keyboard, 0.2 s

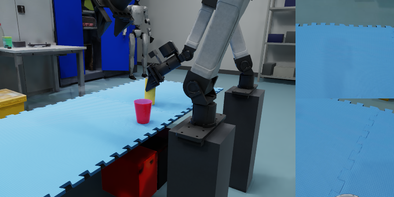R 5 273 1110, -83 54 14, 17 1 99, 50. L -127 12 792, -64 63 45, 56 -3 83, 74. Camera 357, 0 28 96, 100 0 0

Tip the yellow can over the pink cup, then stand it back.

R> r1 w1 x14
